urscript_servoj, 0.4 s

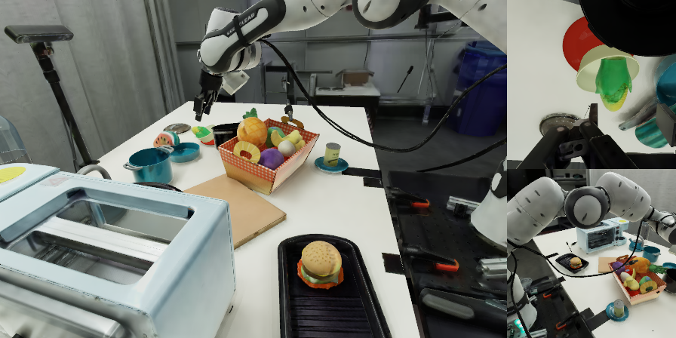R joints -17 55 -6 -64 12 143 -23, 815 -293 113, 38 -9 -92, 7 99 -7, 59. Camera 386 580 431, 24 -84 -49, -97 -26 -4
servoj([-0.2896, 0.9645, -0.1005, -1.1186, 0.2015, 2.4873, -0.3947])
rq_move(84)

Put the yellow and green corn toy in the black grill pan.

servoj([-0.2955, 0.9816, -0.1029, -1.0950, 0.2035, 2.5033, -0.3732])
rq_move(85)
